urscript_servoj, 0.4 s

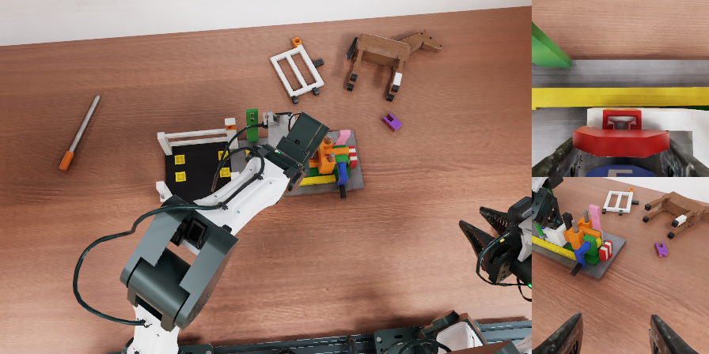R joints -66 61 44 -79 -64 -97, 191 -303 218, 80 41 -45, 46 -89 0, 39. L joints -40 117 76 -24 -18 -36, 392 -5 60, 50 -2 -86, 1 -100 3, 45. Camera 49 61 910, 33 -4 -94, -8 -100 1
servoj([-1.1563, 1.0688, 0.7600, -1.3714, -1.1152, -1.6871]) # right
rq_move(151) # right
servoj([-0.6924, 2.0348, 1.3321, -0.4253, -0.3175, -0.6319]) # left
rq_move(136) # left

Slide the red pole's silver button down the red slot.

servoj([-0.6940, 2.0264, 1.3195, -0.4059, -0.3275, -0.6287]) # left
rq_move(97) # left
